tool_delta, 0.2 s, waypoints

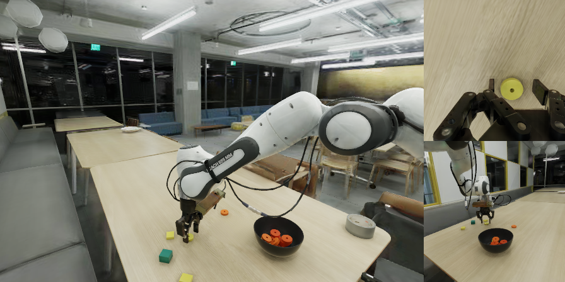R -74 530 660, 1 100 -2, -50 -1 -87, 59. Camera 550, 0 24 97, 100 -1 0

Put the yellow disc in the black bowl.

R490498506501498500499
